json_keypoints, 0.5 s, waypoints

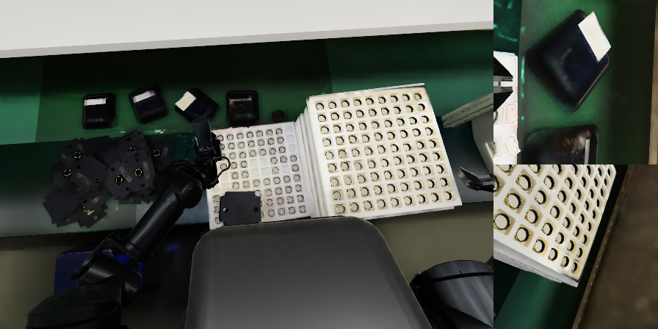R 266 -535 270, 72 38 -58, 49 -87 4, 107. L 436 134 29, 70 4 -71, 5 -100 0, 5. Camera 155 25 870, 20 -1 -98, -7 -100 0
{"right": {"points": [179.7, -580.8, 338.9, 235.1, -479.7, 267.4, 297.5, -589.7, 272.1]}, "left": {"points": [351.1, 130.0, 113.8, 436.4, 121.7, 28.8, 435.0, 146.9, 28.7]}}

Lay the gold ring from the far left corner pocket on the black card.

{"left": {"points": [350.9, 132.2, 153.4, 436.7, 118.8, 68.8, 435.0, 153.8, 68.7]}}
